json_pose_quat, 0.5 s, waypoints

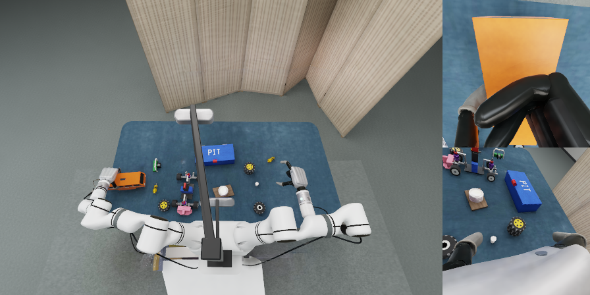R 308 -322 244, 42 72 -55, 90 -27 34, 98, tips -5 66 147, -11 154 152, -14 79 81, -30 80 71, -46 83 61. L 343 611 92, 1 -18 -98, 100 9 0, 78, tips 4 73 140, 17 145 150, 18 80 81, 34 81 71, 54 79 71. Camera -100 -13 1288, 48 0 -88, -2 -100 -1
{"right": {"position": [0.308, -0.322, 0.244], "rotation": [0.143, -0.657, -0.588, -0.450], "gripper": 0.098, "thumb": [-0.005, 0.066, 0.147], "index": [-0.011, 0.154, 0.152], "middle": [-0.014, 0.079, 0.081], "ring": [-0.030, 0.080, 0.071], "little": [-0.046, 0.083, 0.061]}, "left": {"position": [0.343, 0.611, 0.092], "rotation": [0.067, 0.671, 0.736, -0.062], "gripper": 0.078, "thumb": [0.004, 0.073, 0.140], "index": [0.017, 0.145, 0.150], "middle": [0.018, 0.080, 0.081], "ring": [0.034, 0.081, 0.071], "little": [0.054, 0.079, 0.071]}}

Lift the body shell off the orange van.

{"left": {"position": [0.344, 0.614, 0.077], "rotation": [0.064, 0.668, 0.739, -0.059], "gripper": 0.032, "index": [0.017, 0.144, 0.150]}}
